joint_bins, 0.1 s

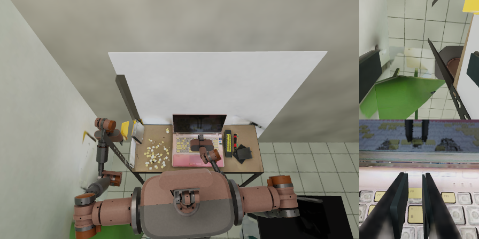R joints 100 -99 -115 -97 -28 66 30, 478 -150 51, 76 -6 -65, -8 -100 -1, 12. L joints -114 -85 102 -111 -13 133 -18, 446 416 130, 0 -1 -100, -1 -100 1, 78. Camera -90 24 1351, 49 -3 -87, -8 -100 -1

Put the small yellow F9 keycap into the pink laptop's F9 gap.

128 128 128 129 128 127 128 33 128 128 128 128 128 128 128 255
